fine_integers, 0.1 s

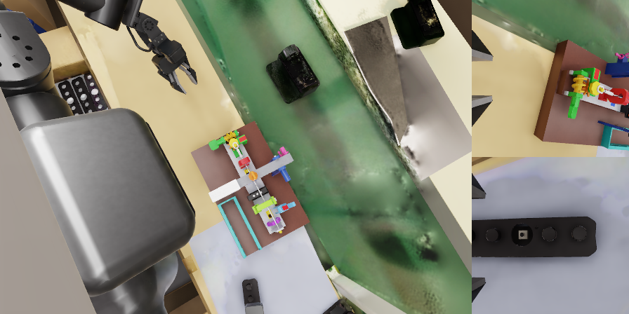R 73 -411 53, 2 4 -100, 93 -37 1, 83. L 240 334 151, 17 -59 -79, -96 -27 0, 38. Camera 192 -67 973, 8 16 -98, 88 -48 0
7254,-41128,5336,-25841,-17524,-656,8255,23992,33423,15111,21086,-16083,7248,3793

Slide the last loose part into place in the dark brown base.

7253,-41129,5336,-25833,-17523,-680,8362,23999,33409,15116,21091,-16061,7225,3788
